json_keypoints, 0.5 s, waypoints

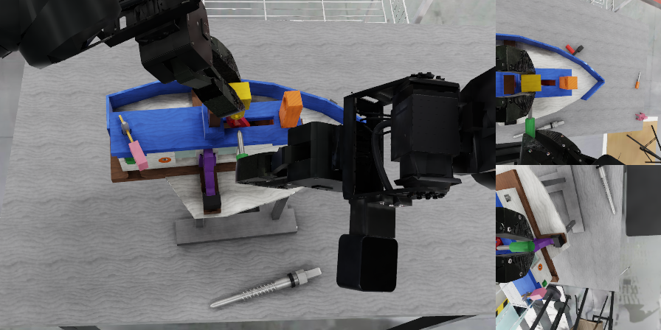R 391 -61 284, 22 50 -84, -5 86 50, 15. L 485 -50 319, 2 -49 -87, -100 -6 1, 24. Camera 153 3 867, 40 -10 -91, -6 -99 8
{"right": {"points": [364.9, -120.9, 385.1, 391.7, -76.1, 275.6, 390.0, -46.1, 293.1]}, "left": {"points": [482.6, 8.9, 423.3, 463.4, -50.8, 318.7, 507.0, -48.3, 318.4]}}

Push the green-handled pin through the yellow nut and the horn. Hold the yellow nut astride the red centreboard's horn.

{"right": {"points": [364.8, -120.9, 385.2, 391.4, -69.7, 279.4, 390.4, -52.5, 289.4]}, "left": {"points": [482.0, 12.0, 415.2, 474.3, -48.6, 311.4, 494.3, -47.7, 311.3]}}
